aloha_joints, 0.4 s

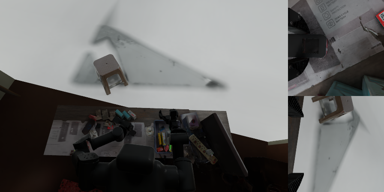R joints 12 -9 0 -126 -7 54 6, 478 -218 162, 80 14 -58, 16 -99 -2, 105. L joints -25 37 -67 -107 132 -33 78, 304 108 31, -3 -6 -100, 87 -49 0, 49. Camera 72 -33 1373, 40 2 -92, 4 -100 0
[-0.438, 0.637, -1.168, -1.866, 2.304, -0.569, 1.364, 0.47, 0.203, -0.153, -0.001, -2.195, -0.123, 0.939, 0.097, 1.00]

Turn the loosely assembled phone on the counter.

[-0.398, 0.584, -1.164, -1.854, 2.300, -0.757, 1.335, 0.40, 0.203, -0.153, -0.001, -2.195, -0.123, 0.939, 0.097, 1.00]
